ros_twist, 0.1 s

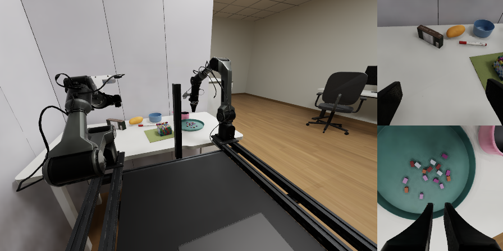R 345 -258 127, 12 0 -99, 83 -55 10, 13. L 111 288 272, 86 -9 -51, -7 -100 5, 100. Camera -613 165 442, 85 -34 -39, -37 -93 0

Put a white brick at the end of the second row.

right_twist: {linear: {x: 0.039, y: 0.036, z: -0.139}, angular: {x: -0.04, y: 0.26, z: 0.34}}
right_gripper: {position: 0.012}
left_twist: {linear: {x: 0.000, y: 0.000, z: 0.000}, angular: {x: 0.00, y: 0.00, z: 0.00}}
left_gripper: {position: 0.100}
